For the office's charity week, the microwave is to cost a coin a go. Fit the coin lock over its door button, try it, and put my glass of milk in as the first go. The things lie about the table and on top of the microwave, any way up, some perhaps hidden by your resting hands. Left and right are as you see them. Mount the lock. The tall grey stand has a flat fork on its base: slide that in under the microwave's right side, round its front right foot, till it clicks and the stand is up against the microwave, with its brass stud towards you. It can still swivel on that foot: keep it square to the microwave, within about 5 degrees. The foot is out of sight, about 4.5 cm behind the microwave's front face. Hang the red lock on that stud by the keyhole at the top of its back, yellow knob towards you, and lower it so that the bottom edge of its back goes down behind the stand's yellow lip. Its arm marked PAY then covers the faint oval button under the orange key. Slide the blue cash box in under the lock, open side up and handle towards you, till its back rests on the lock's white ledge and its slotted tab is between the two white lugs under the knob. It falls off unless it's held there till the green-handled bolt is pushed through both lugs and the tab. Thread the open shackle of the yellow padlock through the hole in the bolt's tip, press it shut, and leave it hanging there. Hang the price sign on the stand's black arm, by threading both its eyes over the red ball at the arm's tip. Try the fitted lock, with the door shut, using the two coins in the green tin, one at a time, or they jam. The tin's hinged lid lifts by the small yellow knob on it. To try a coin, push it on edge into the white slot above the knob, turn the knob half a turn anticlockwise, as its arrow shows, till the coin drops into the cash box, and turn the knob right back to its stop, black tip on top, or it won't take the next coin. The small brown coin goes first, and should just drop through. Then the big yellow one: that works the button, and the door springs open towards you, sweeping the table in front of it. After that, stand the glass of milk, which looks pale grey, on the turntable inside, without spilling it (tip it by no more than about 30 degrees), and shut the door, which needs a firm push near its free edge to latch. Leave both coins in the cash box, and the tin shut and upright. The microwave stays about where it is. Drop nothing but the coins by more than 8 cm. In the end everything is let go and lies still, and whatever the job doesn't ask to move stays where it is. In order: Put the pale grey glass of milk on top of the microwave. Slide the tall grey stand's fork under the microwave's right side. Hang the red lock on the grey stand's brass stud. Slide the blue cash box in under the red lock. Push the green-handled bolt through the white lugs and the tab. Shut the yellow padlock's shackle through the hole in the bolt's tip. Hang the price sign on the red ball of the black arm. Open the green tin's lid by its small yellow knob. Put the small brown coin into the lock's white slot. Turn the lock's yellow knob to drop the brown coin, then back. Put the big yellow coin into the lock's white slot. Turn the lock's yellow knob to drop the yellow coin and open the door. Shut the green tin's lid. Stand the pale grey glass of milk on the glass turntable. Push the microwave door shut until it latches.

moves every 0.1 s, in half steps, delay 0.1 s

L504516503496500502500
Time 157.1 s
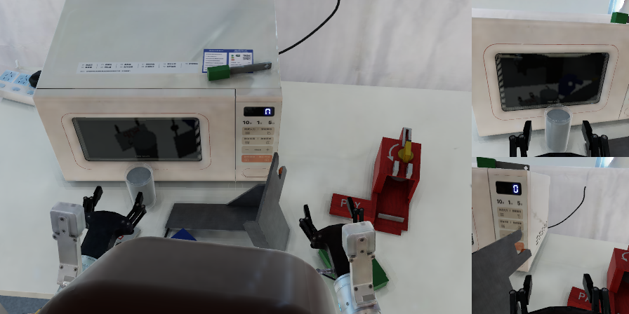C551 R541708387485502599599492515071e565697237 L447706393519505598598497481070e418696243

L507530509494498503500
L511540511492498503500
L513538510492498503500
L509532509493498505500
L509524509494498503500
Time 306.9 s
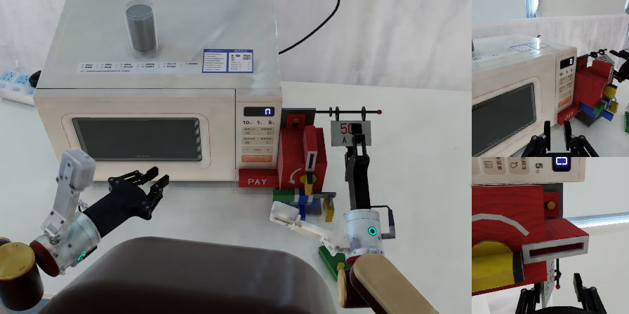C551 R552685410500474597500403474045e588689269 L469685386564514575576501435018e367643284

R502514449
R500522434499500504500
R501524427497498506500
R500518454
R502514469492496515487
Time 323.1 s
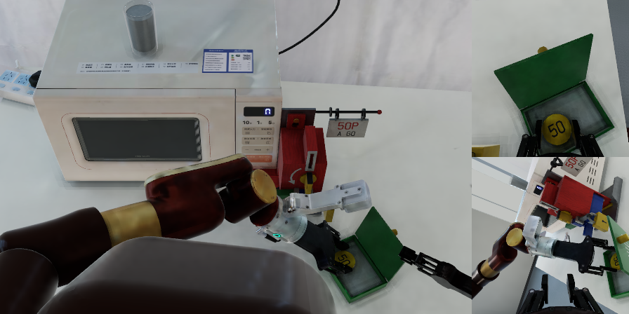C551 R565693354421511560535589529025e616660234 L552733372570572500499500400041e437658330

L498502500500500500504
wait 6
L505496495
L513488490
L522488483
L528490480
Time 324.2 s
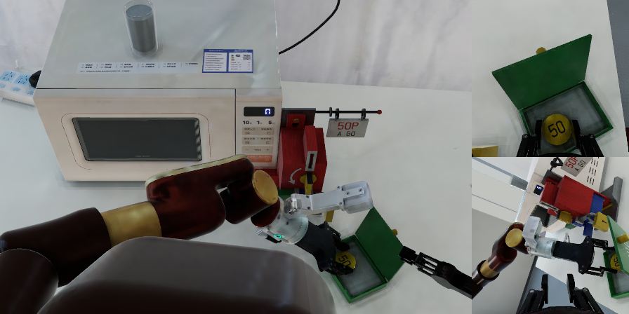C551 R565693354421511560535589529025e616660234 L552733372569572500500500400041e437658330

L526494483
L517496488
L513496490
L515496490
L519494488
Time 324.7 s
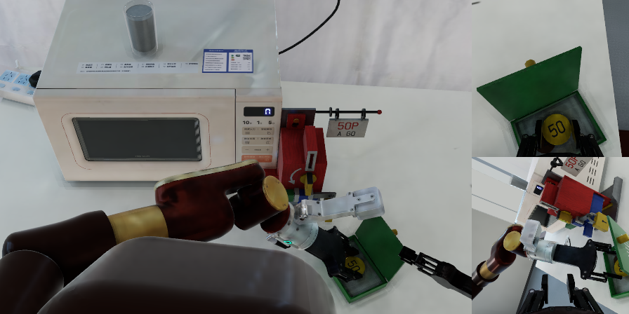C551 R565693354421511560535589529026e616660234 L556732369569572500499501400041e439659330

L519494488
L517494490
L515496490
L511494495
L506494497
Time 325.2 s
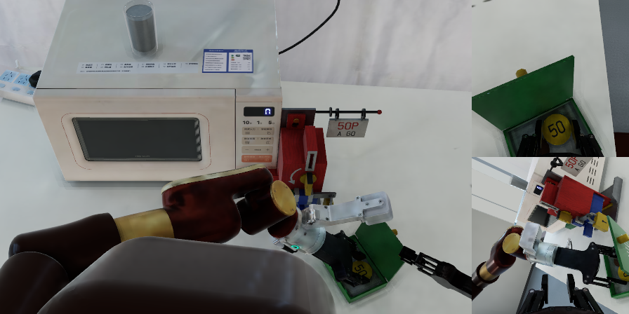C551 R565693354421511560535589529026e616660234 L559733366569572500499501400041e441659330

L504494499
L504494499
L504494499
L504494499
L504496499
hold
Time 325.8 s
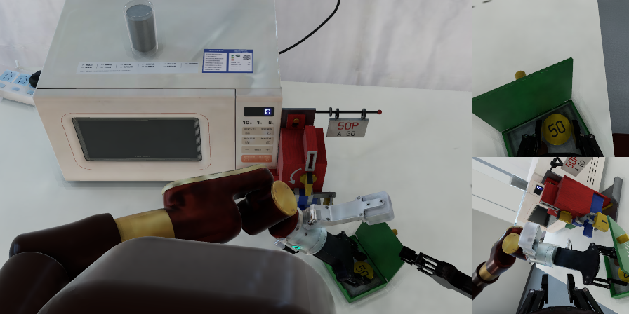C551 R565693354421511560535589529026e616660234 L559732366570572500499500400041e441659330

hold
L502502500
L502506500
L500510500
L500514500
L500512500500500502514
L498508498500500502508
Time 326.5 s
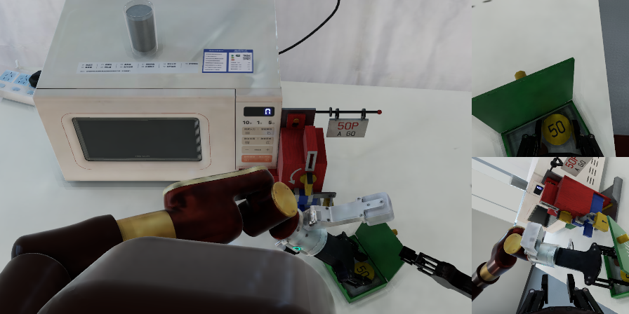C551 R565693354421511560535589529026e616660234 L560733366570571500500500400042e442660329

L498506498
L498504500
L498504500
L498504500
L498504500
L498504500
L498504500
L498504500
hold
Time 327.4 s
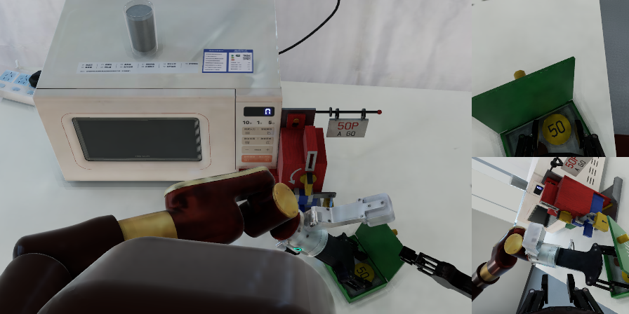C551 R565693354421511560535589529026e616660234 L560734366570572500500500400049e442660329

L496486501
L494470503
L486468514502500498494
L480478521500500498494
L478488521
L488488516
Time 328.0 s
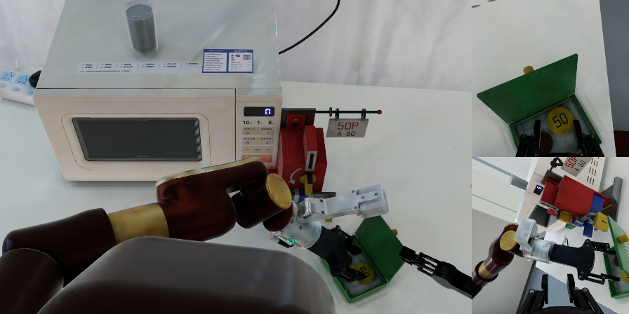C551 R565693354421511560535589529026e616660234 L557730368569572500500500400044e439658330

L488492514
L489492511
L490492513
L490492513
L488494514
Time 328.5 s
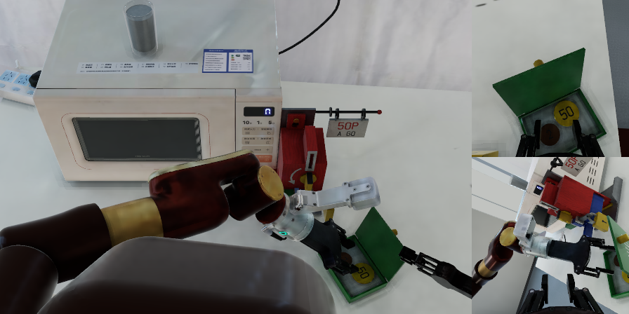C551 R565693354421511560535589529026e616660234 L554729371569572500499500400044e437657331

L488494514
L493496509
L499496506
L500496502
L500496502
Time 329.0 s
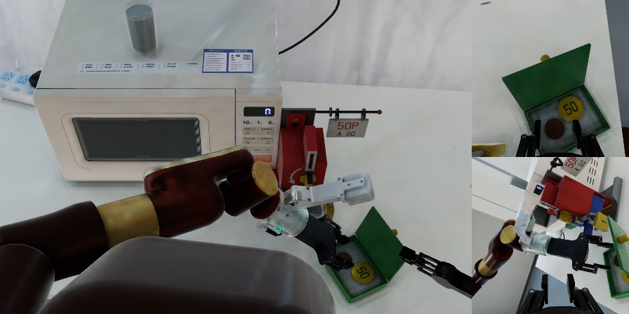C551 R565693354421511560535589529026e616660234 L552729373569572500500500400044e436656331

L502496502
L502496500
L502496500
L502496500
L500496502
L500496502
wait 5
L502508500500500500494
L502516500500500500494
L502524498
L499520496
L499518496
L500518498
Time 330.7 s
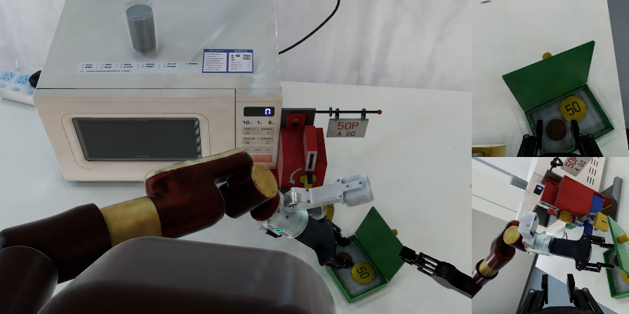C551 R565693354421511560535589529026e616660234 L552730373570572500500500400038e437657331

L499522496
L498522496
L498516496500502500494
L498512498500500500494
L500508498500500502488
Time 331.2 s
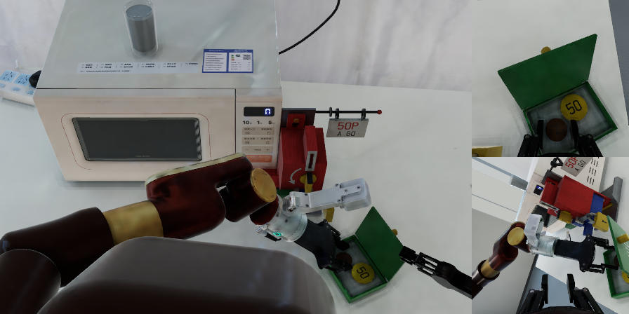C551 R565693354421511560535589529026e616660234 L552733373570571500500500400035e438658330

L500506498500500502488
L500506498502500502488
L498506500502500502494
L498506498500500502494
L498506498500500502494
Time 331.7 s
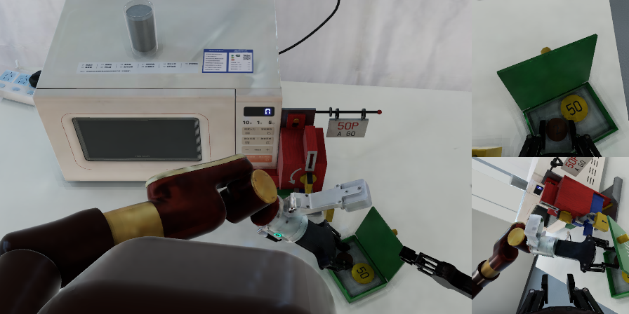C551 R565693354421511560535589529026e616661234 L552734373570571500500500400030e438658330

L498506498500500502504
L498506498
L498506498
L498506498
L498504498
L498504498
L498504498
L498504498
L498504498
L498504498
L498504498
L498504498
R475498511492500501500 L496478499
R450494520482498502500 L496454499
R430486523480494505500 L490432503503506492500
R429484525481494506500 L486426500504510485500
R427484527481494506500 L476432499502510486500
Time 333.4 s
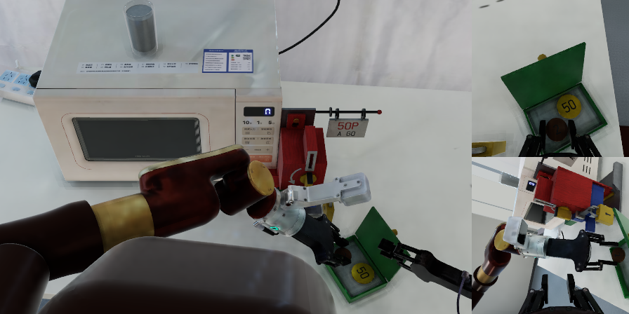C551 R557694357420517558534592518026e616662237 L551728372570572499498501400030e434656331

R439486524486496504500 L477426495504514483500
R452484518490496503500 L473424495504516481500
R458488515488496503500 L467426496506514483500
R471492512492498503500 L480448499504508487500
R487492506 L481446496504510487500
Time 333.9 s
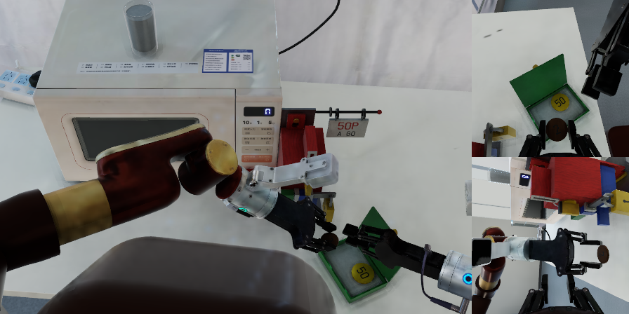C551 R543692362418523552529596504026e615666245 L542711371578562493486505401030e420651331

R496498502 L477440493504514485500
L472440504504510487500e469498492
L480450503505508489500e477502493
L492464497503506490500
Re506490503 L492472499501506494500
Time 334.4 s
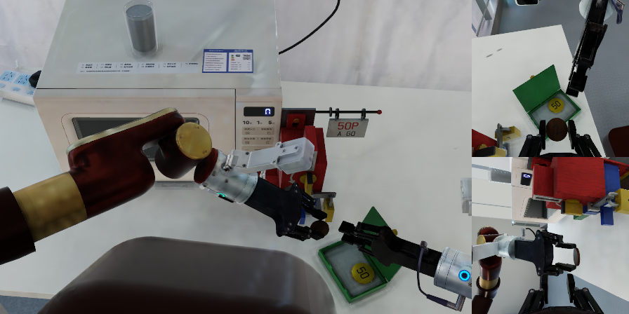C551 R542691362418522552529596504026e615667246 L536700370583555487478510403030e413650330

Re506490503 L492474497501506494500
L492472503503504494500
L492474503503502494500
L496474501501504494500
L496476501501504494500
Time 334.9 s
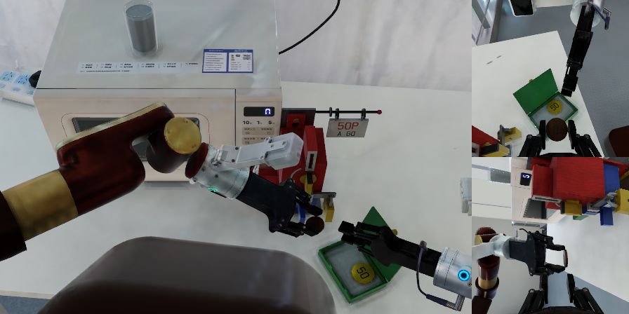C551 R542692362418523552529596504026e615666247 L534697369584553485475511404030e411649329

L496474502501502494500
L494476501501502494500
L500480500
L502484500
L504486499
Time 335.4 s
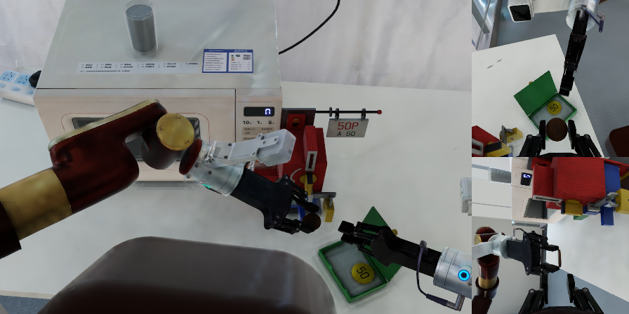C551 R542691362418522552529596504026e616666247 L532694369585551484474513404030e410649329

L504486501
L504486501
L504486501
L504486501
L504486501
L504486501
L502492500
L502496500
hold
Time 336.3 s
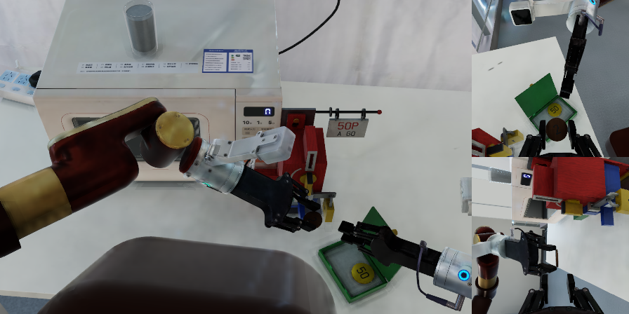C551 R542691362418522552529596504026e616666247 L532693369585550483474513404030e410649329

hold
R489504507502500500494
R476508515502500500494
R470510518500500500494
R474508517
R482506514
R485506512
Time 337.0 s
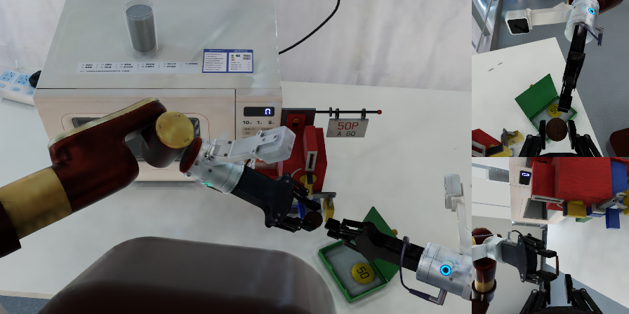C551 R536693366418522552529596505019e613670250 L532693369585550483474513404030e410649329

R487506510
R489506509
R491506509
R489506509
R489506509
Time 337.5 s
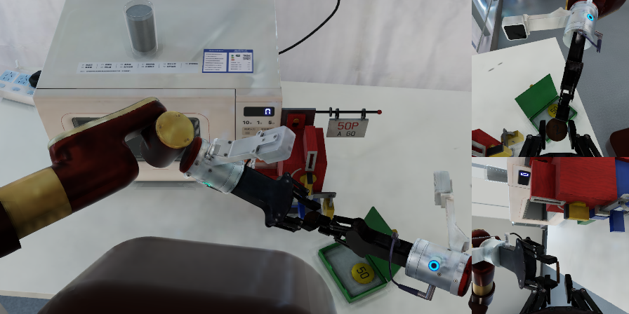C551 R533694368418522552529596505019e611673252 L532693369585550483474513404030e410649329

R493504507
R499504504500502500481
R500504502500502500481
R500504498500500498490
hold
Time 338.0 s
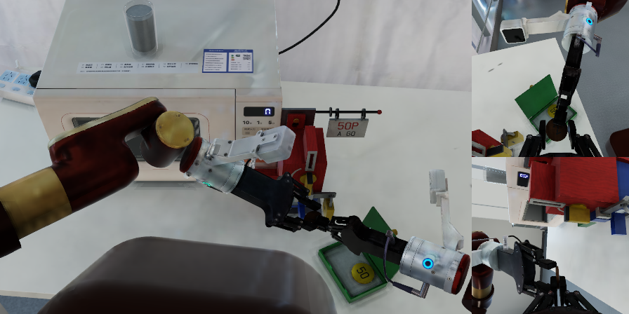C551 R532694369418522553529596505003e610674253 L532692369585549483473513405030e410649329

hold
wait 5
L498500500500500500516
L498500500500500500516
L498500500500500500512
L500500500
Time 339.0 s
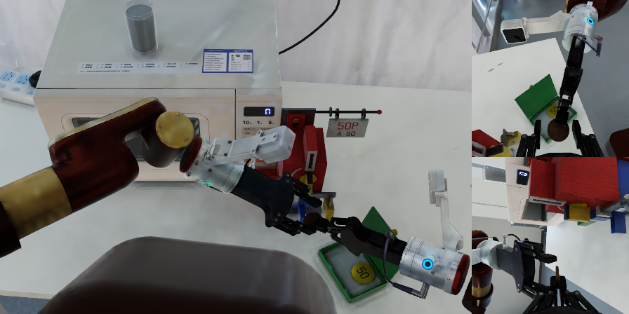C551 R532694368418522552529595505003e610674253 L532692369585549483473513405044e409649329

hold
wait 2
L476488505
L455474510
R501500504503504496498 L439468514500492498500
R501500506507506491498 L439470510498486496500
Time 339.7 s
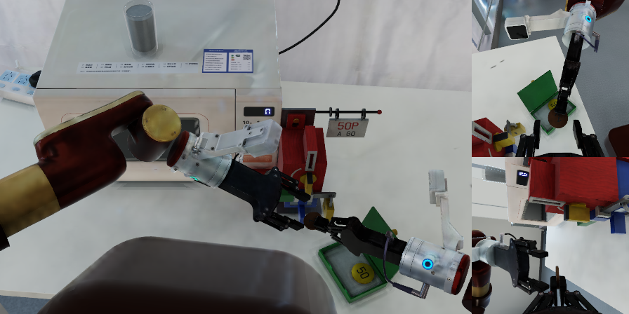C551 R532695369419523553530595505003e610674253 L526690371585550484475513404045e405647327

R496496502507504491498 L442480505496486499500
R499496506510508487498 L444486503496482497500
R499494510516512480498 L438488506493474495500
R497494504512508484498 L450496502494480497500
R497494504512508486498 L454494500496480497500e454510455
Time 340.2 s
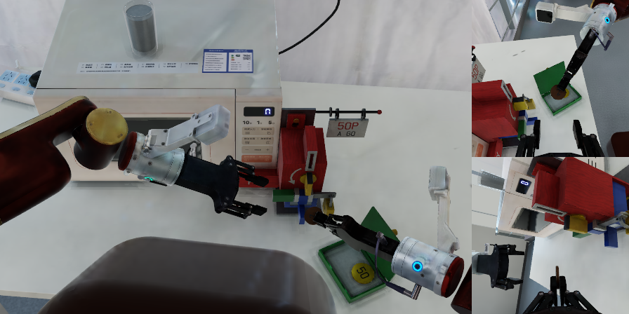C551 R532695371426528562543590511003e610674251 L510685375588547499493511401045e390646318

R501496510516512480498 L444492503493474495500e447510444
R497494504512508484498 L450494502493478495500
R492494503512508486498 L454494500495480495500
R497498508516512480498 L442492503493474495500
R492496501510508487498 L448498503494478497500
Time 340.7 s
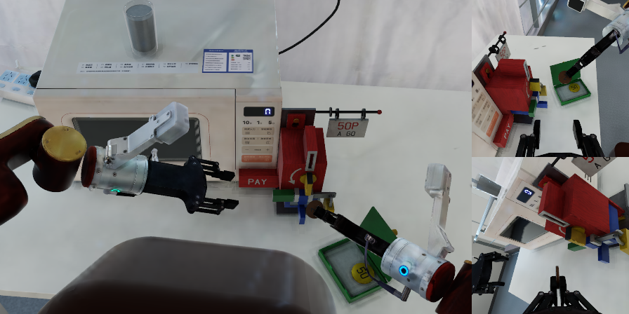C551 R533694374438531572558579517003e609674248 L497683377588544516515507401045e379646306

R492496503510508487498 L454494500496480497500
R497498508516512480498 L444492503493474495500
R490496503512508486498 L452496504496480497500
R490496503512508484498 L464498499496486497500
R497496508515514478498 L462494501496482497500
